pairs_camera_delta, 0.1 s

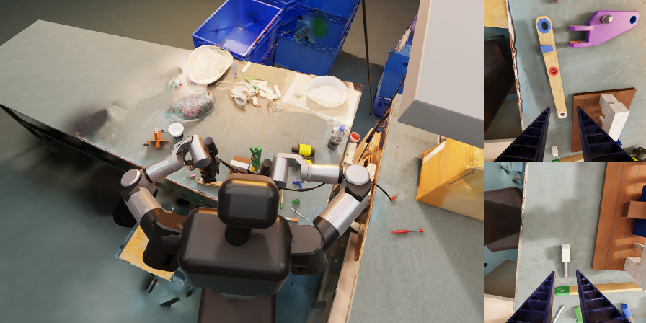R 116 162 1222, -15 46 88, 19 -86 48, 30. L -125 73 1256, 12 40 91, 27 -89 36, 38. Camera 1221, 1 -49 -87

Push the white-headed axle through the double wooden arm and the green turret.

R: position x=+0 y=+0 z=+0 grip=+1 | L: position x=-3 y=+2 z=+2 rotation rx=-1.5 ry=-3.0 rz=-0.7 grip=+1
